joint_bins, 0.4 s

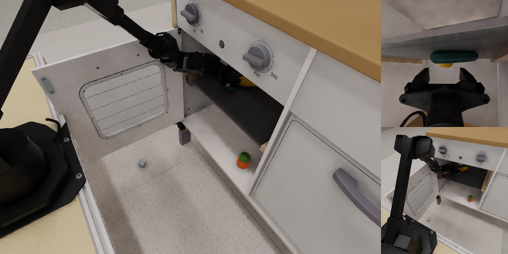R joints 15 51 -2 63 -41 -40, 517 41 371, 85 -37 -39, 39 92 -1, 55. Camera 151 -314 742, 35 54 -76, 84 -54 0

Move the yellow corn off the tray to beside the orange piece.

127 134 117 136 128 123 251
